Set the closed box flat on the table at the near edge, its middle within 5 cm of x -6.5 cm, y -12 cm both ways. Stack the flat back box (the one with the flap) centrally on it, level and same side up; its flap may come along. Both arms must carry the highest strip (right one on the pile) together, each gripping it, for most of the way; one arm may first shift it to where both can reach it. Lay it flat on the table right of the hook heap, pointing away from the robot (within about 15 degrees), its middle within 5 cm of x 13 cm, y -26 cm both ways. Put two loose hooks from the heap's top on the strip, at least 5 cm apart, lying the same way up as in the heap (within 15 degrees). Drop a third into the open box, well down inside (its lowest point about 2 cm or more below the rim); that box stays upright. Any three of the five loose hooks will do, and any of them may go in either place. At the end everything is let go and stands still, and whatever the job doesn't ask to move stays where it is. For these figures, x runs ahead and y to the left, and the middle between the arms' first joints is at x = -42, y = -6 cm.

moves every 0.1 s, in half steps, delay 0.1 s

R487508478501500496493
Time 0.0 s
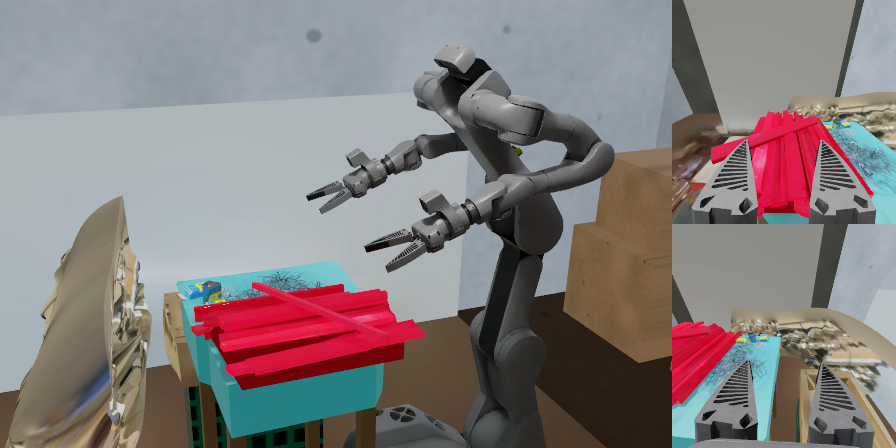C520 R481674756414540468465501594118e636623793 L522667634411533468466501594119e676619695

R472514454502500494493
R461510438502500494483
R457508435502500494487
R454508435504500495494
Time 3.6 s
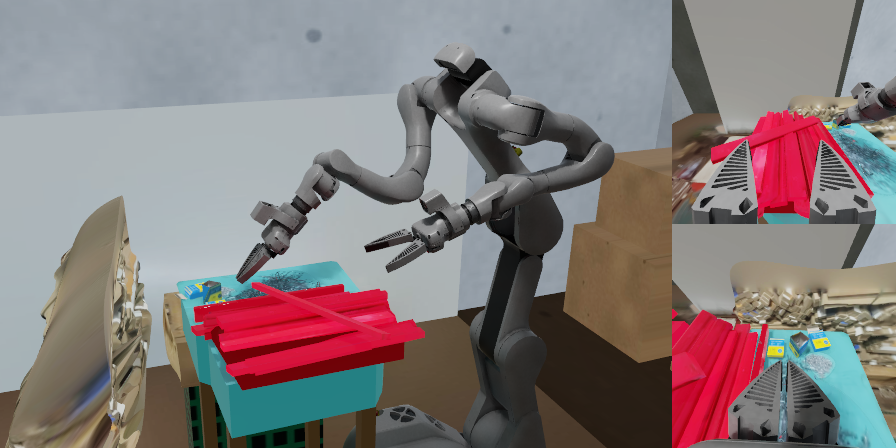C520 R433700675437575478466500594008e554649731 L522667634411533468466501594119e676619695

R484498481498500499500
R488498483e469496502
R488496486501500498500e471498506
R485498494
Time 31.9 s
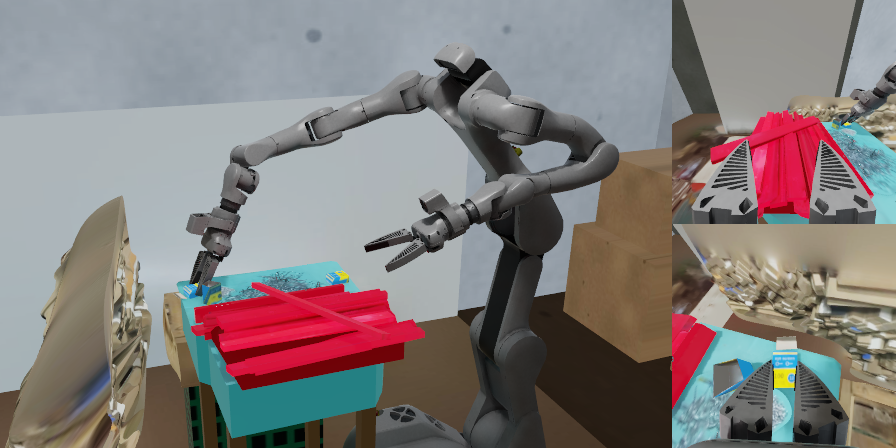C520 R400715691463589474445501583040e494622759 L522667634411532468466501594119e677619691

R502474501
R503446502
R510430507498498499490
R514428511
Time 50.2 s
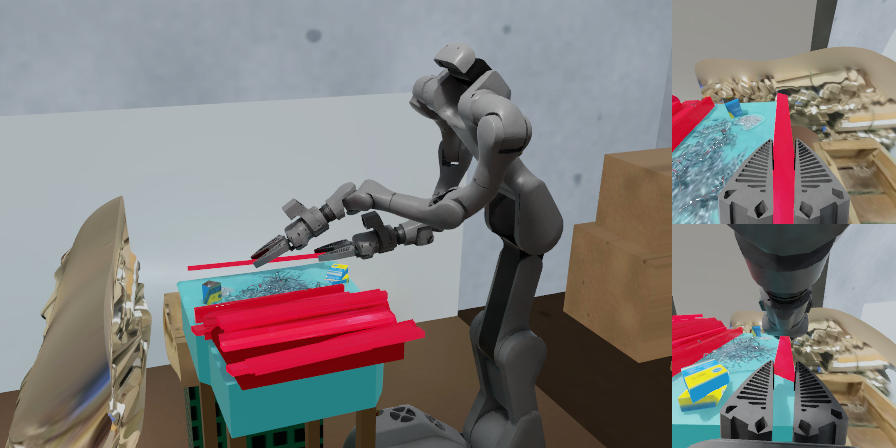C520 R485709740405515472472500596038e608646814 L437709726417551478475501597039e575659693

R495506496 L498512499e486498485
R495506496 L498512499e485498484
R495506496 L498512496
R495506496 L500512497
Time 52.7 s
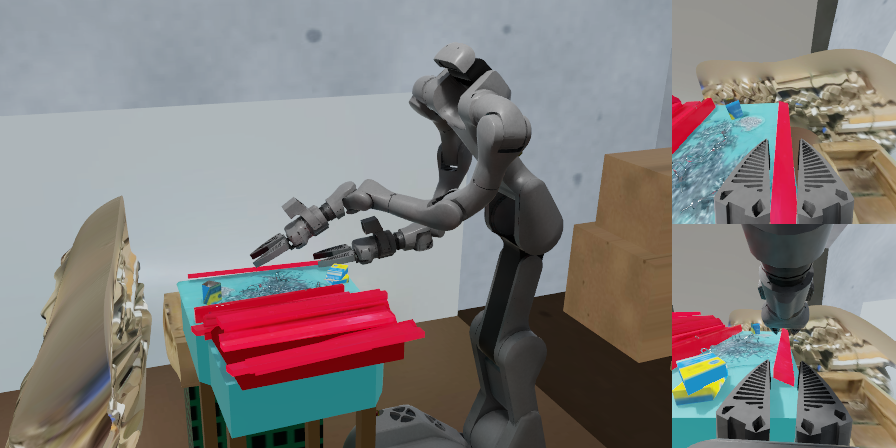C520 R484712739405515473473501596052e607649812 L437704725416550478474500597053e575660691

L526454475
L530462467
L534464455
L538466446500502500500
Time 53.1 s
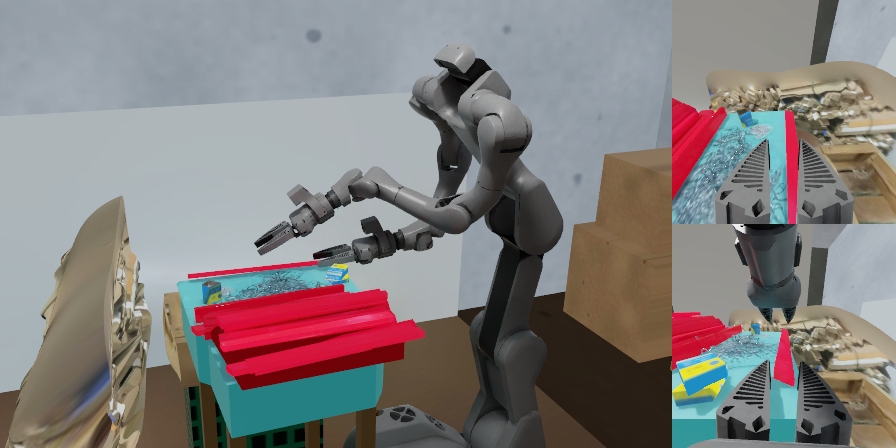C520 R484712739405515473473501596052e607648812 L442693718416550478475500597053e581662689

R506472502 L543460433e558520486
R514446505 L549452425e561518489
R518448493504498495500 L551460433
R517458480506494492500 L545468441500502500500
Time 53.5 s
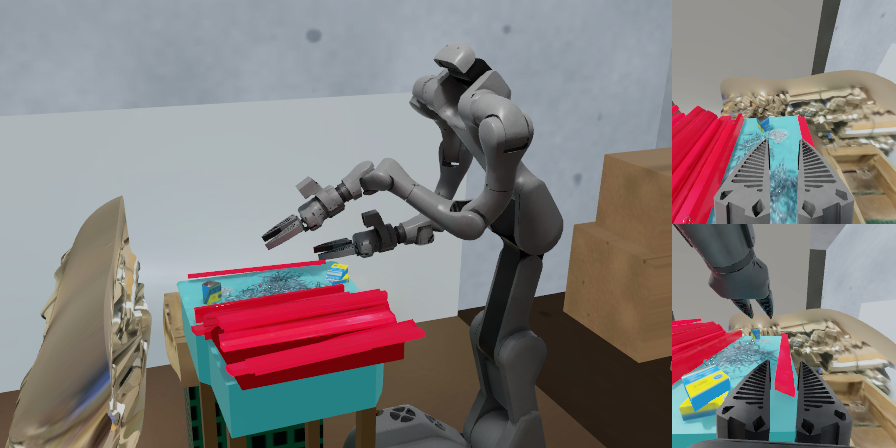C520 R485704738405516473473503596052e609645815 L450683704416549478475500597053e590666685

R514460475506492492500 L540472447
R508478456508490489500 L541480446497502500508
R504496438509488484500e509498494 L544488445499502502508
R504502428508486483500e505508484 L548494443500502500505e553506480
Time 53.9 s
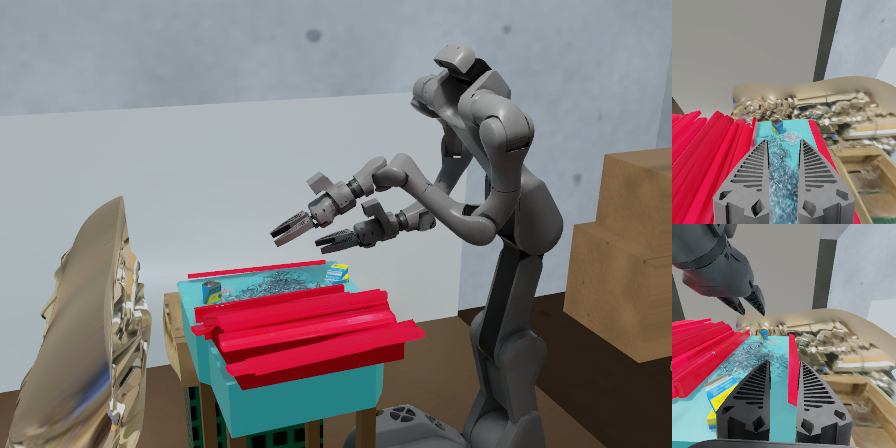C520 R487699729409524467467500594052e611642817 L458678693415548479476500597060e597667680

R501502428508488483500 L548496443498502499509e553504483
R498502426508488483500 L549500445498502499508
R494500425508488483500 L548500443498502499505
R495498451504492491500 L532502467
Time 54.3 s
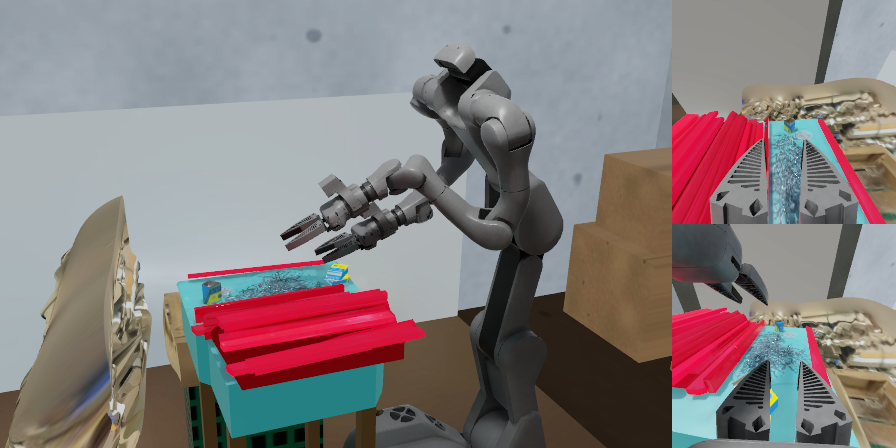C520 R487700715415537462459500591052e610645813 L466676681414547479477500597067e607668675

R493496450504490491500 L534502468500502500508
R497502435508488486500 L540500457500502500508
R494496425506488485500 L548498446500500500505
R493494452504492491500 L533502470
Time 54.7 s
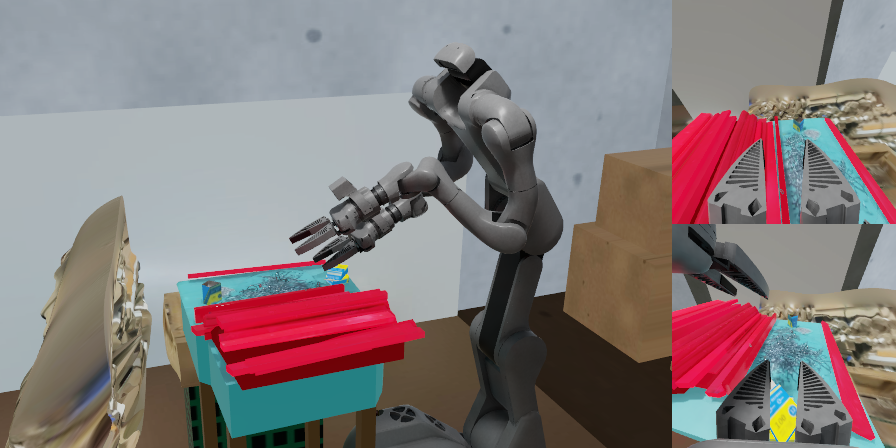C520 R487701703422546457452501588052e606651807 L473674672414546479477500597074e615667669

R493494462503494492500 L534502468498502499508
R497500458504492491500 L540498457500504500508
R496498452504492491500 L548498446500502500505
R494496471504494495500 L533504472
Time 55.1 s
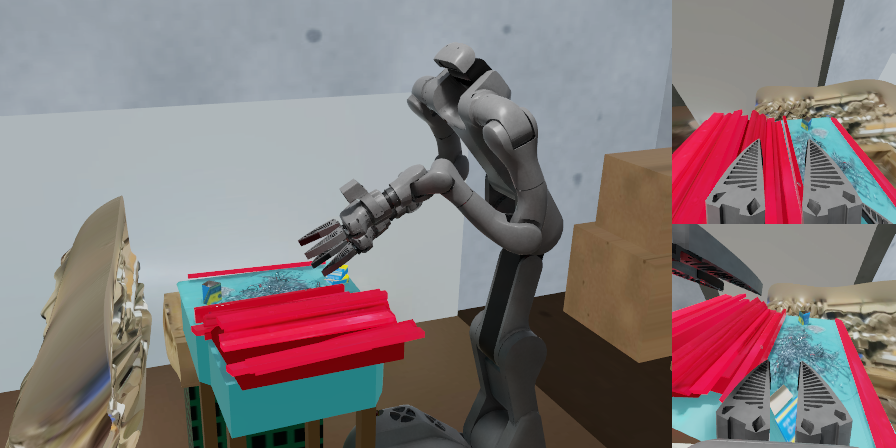C520 R487701695427552455448501585052e602656800 L480674662414546480477500597081e624665664

R496494489 L530500473500502500509e542482471
Re506498495 L537494458500502500508e557474465
Re508496496 L547492445499502502505
R501502506 L530498473
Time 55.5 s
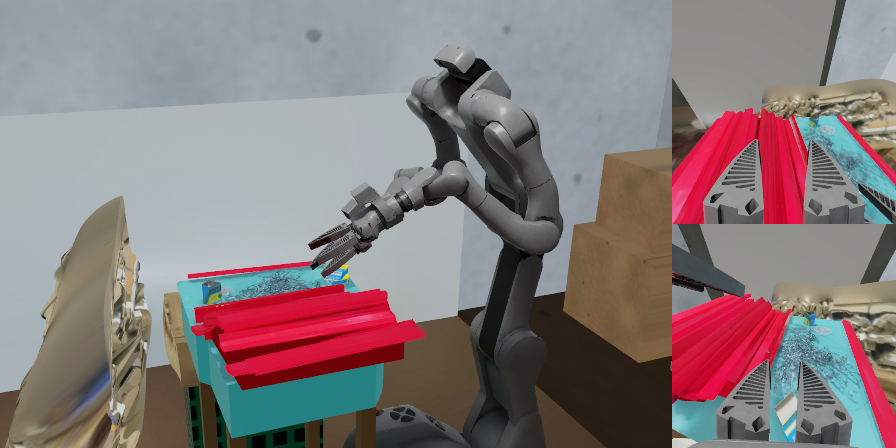C520 R486700693428552454447502585052e601658796 L486672653413545480478500598088e634661659

R501504508 L531502476500502500509
R500504507 L534496465500502500508
R500506507 L535496464500502500505
R500504507 L528498473
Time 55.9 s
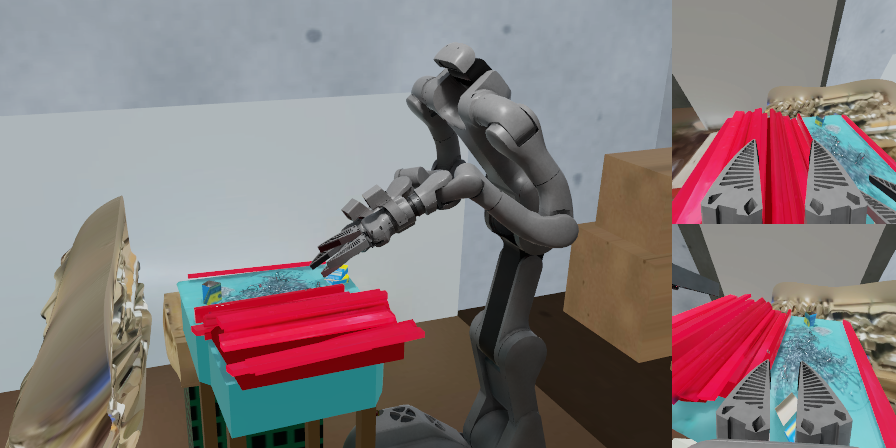C520 R486700693428552454447502585052e601658796 L493671645413545481479501598095e644655656

R500504507 L519500484
R500504507 L516500489500500500505e525478484
R500504507 L514498488500500500505e524476481
R500504507 L513500482
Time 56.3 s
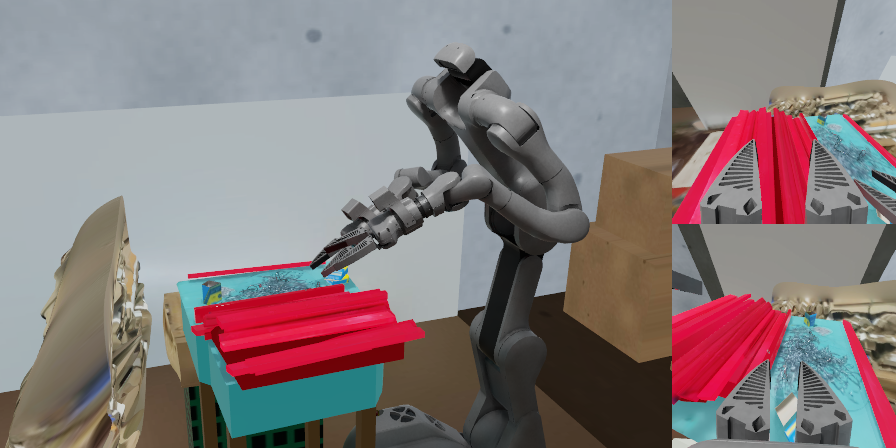C520 R486700693428552454447502585052e601658796 L496671642413545481479501598099e649652655

R500504507 L511500488
R500504507 L509500494
R500504507 L508500496
R499502504 L505500496e516482489
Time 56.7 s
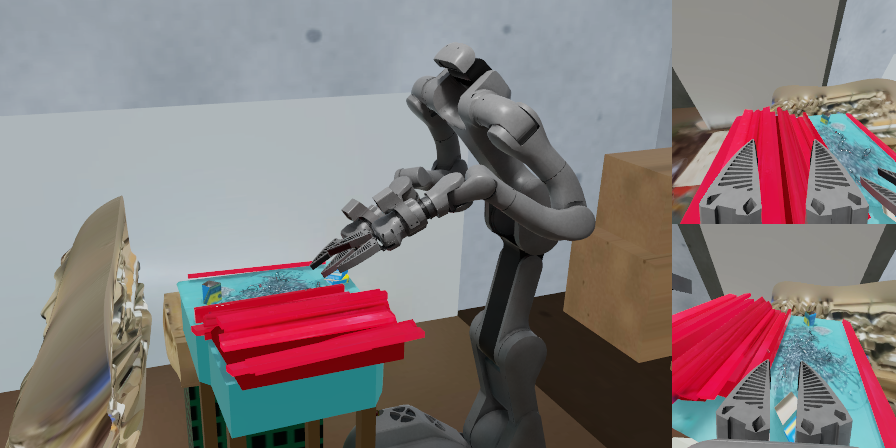C520 R486700693428553454447501585052e601658796 L498671640413545480478501598099e652649654

L505498496e515482486
L508500489
L508502493
hold
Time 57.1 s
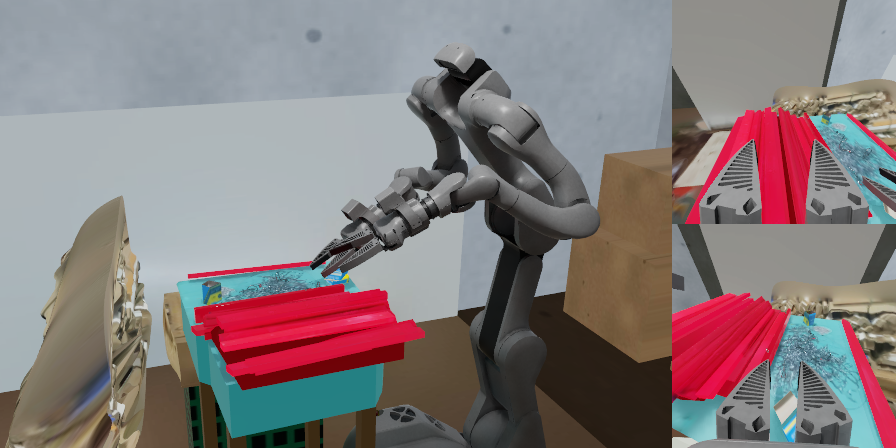C520 R486700693428553454447501585052e601658796 L499670638413545480478501598099e654647652

hold
hold
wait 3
R489518494500502500479
R480534487500502500479
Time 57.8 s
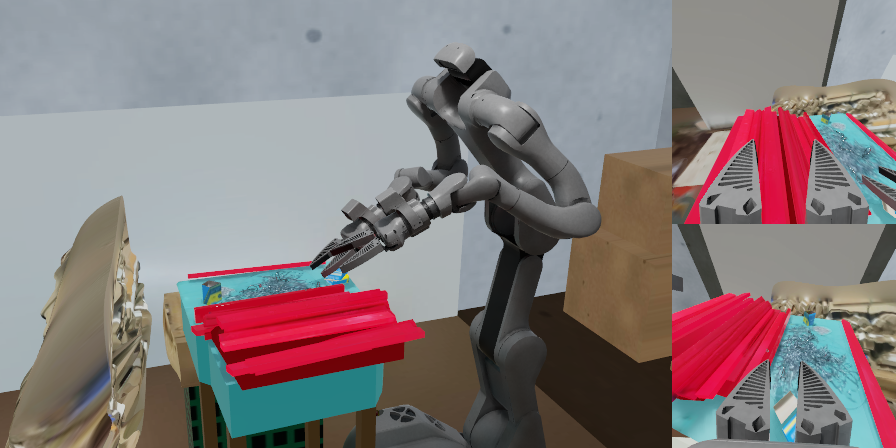C520 R486702693429554455447501585041e600658795 L499671639413545481479501598099e654647652

R469540482499502502490
R463538479
R468530483
R474520485
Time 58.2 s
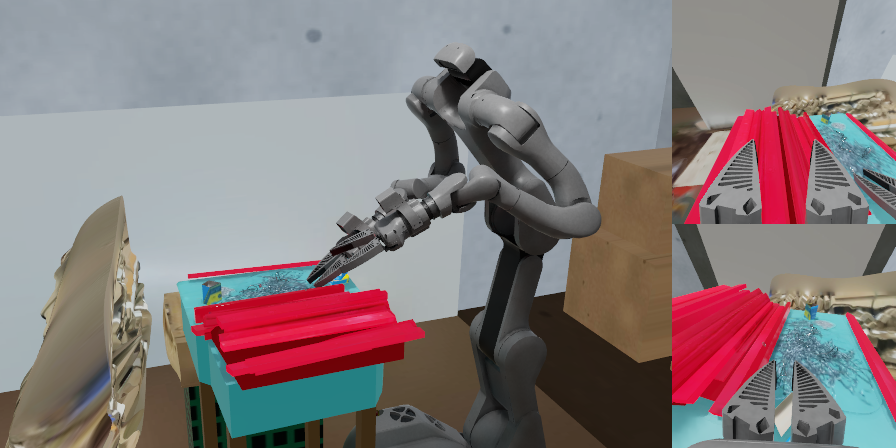C520 R481711691428553456448500585030e598660792 L499671639413545481479501598099e654647652

R484508491
R490498493
R495496496497500500469
R495496496497500500469
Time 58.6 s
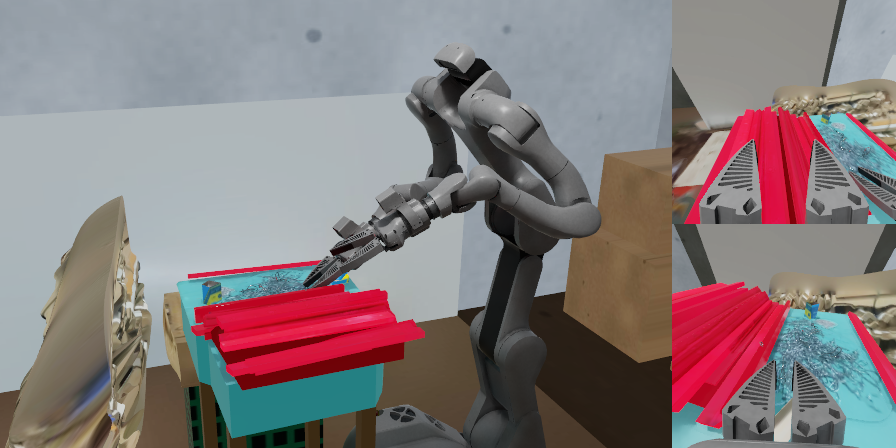C520 R480712690428553456448500585013e596661791 L499671639413545481479501598099e654647652

R498498496497500500487
R497500498498500499487
R497500498498500499487
R496476499
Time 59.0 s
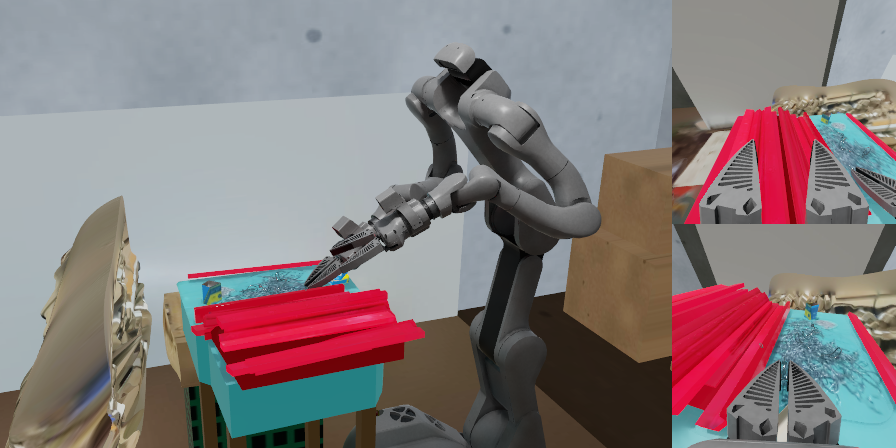C520 R480712690428553455448501585013e596661791 L499671639413545481479501598099e654647652

R493452500
R470444513499504502490
R449450524499508502490
R436468532499508502490
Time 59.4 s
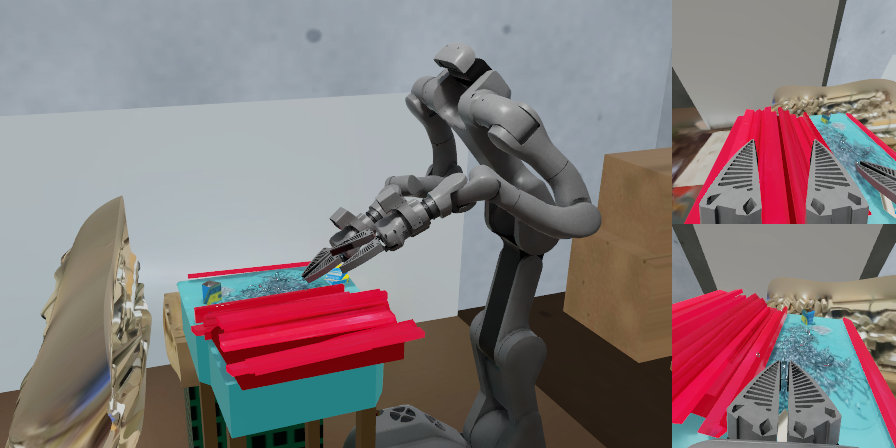C520 R475704693427553457450501587013e595662789 L499671639413545481479501598099e654647652

R433482532497508500490
R437492530498508499490e475510476
R438494529500508500490
R436496529500508500490
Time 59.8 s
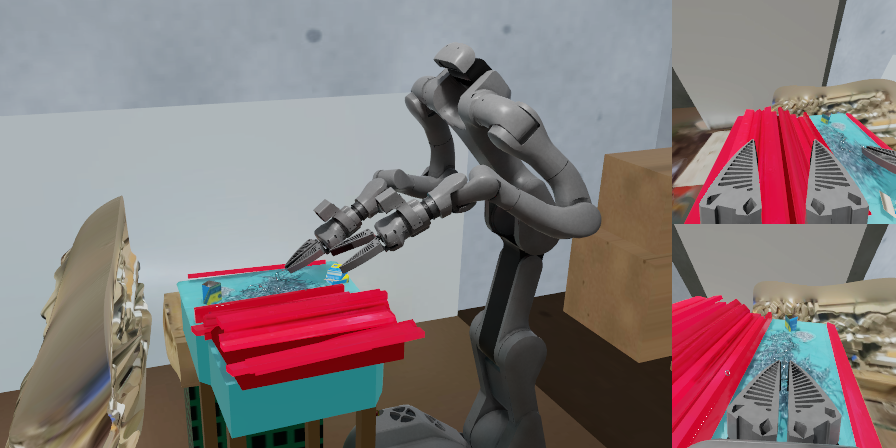C520 R462702701424553462456501590013e590664786 L499671639413545481479501598099e654647652

R434494531497508500490
R434494531497508500490
R434496531499508502490
R436496529500506500490
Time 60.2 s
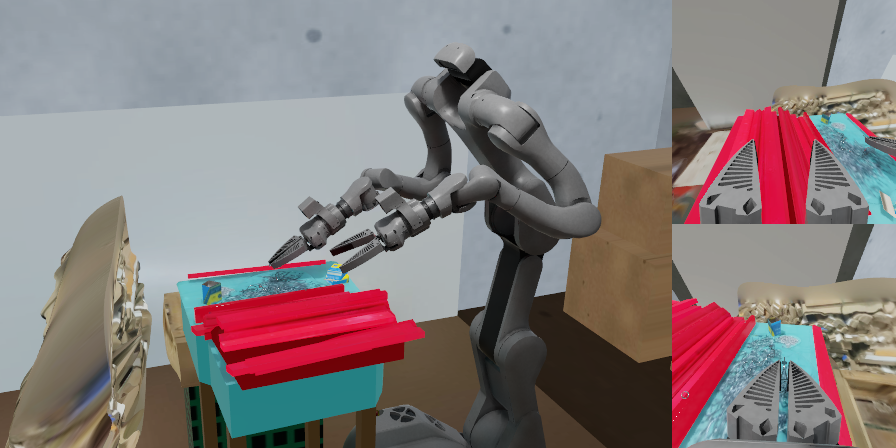C520 R450702708422553467461501592013e584666782 L499671639413545481479501598099e654647652

R436494529498506499490
R433492529497508500490
R436492529497508500490
R437496527499508502490
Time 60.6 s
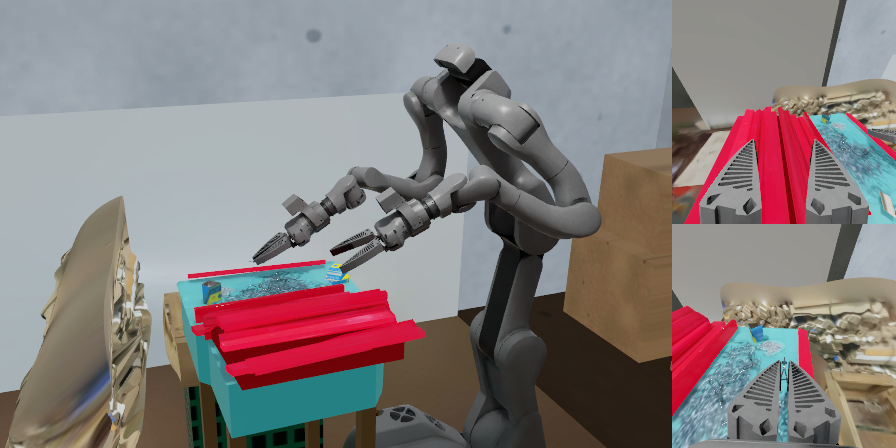C520 R437702716420553471466501594013e577667780 L499671639413545481479501598099e654647652

R442500524499506502490
R450498520497506500490
R460494513
R474502505
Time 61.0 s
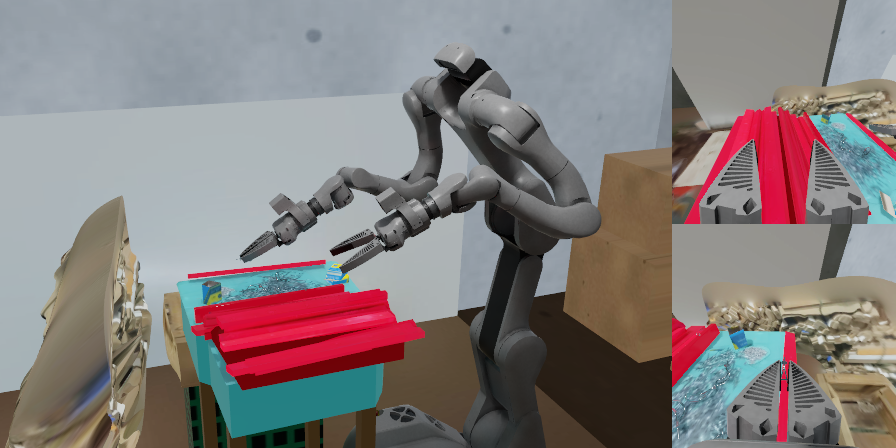C520 R428703721419553475470501596013e571668778 L499671639413545481479501598099e654647652

R479510504499502502490
R482512504
R483508502
R486504502
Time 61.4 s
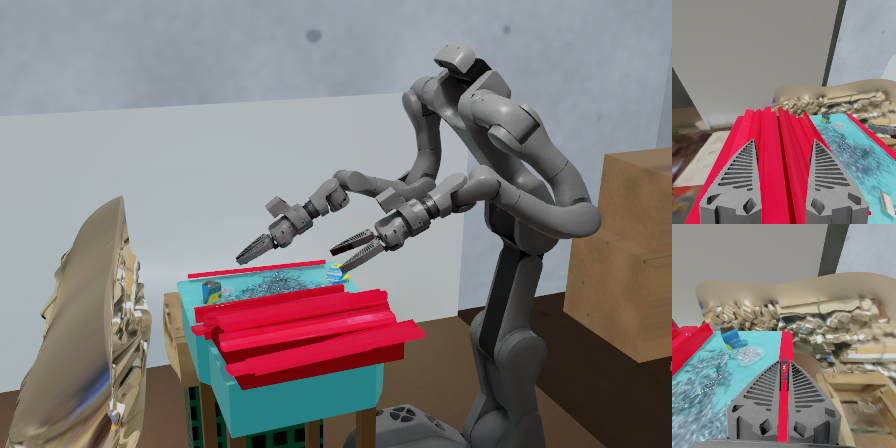C520 R426706722419553475471501596013e570668778 L499671639413545481479501598099e654647652

R488502503
R489502502
R492502501e502500491
R493502500e502500491
